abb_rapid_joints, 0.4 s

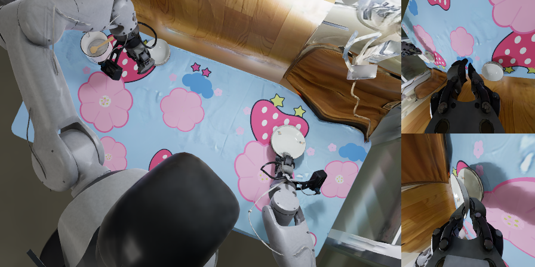R joints -38 -43 4 -99 70 14 -28, 453 -96 69, 64 39 -66, -56 -34 -75, 5. L joints -52 -33 96 -91 123 22 49, 295 398 180, -11 -48 -87, -11 87 -47, 0. Camera 149 -18 1470, 10 11 -99, 74 -67 0
T_ROB_R: MoveAbsJ [-37.5,-43.1,3.6,-99.2,70.3,14.0,-27.8], vmax, fine, tool0;
T_ROB_R: g_MoveTo 5.0;
T_ROB_L: MoveAbsJ [-52.2,-33.3,96.3,-91.4,123.1,22.4,49.2], vmax, fine, tool0;
T_ROB_L: g_MoveTo 0.0;

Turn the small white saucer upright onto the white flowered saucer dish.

T_ROB_R: MoveAbsJ [-37.9,-43.6,4.2,-98.4,71.3,13.4,-28.1], vmax, fine, tool0;
T_ROB_R: g_MoveTo 0.0;
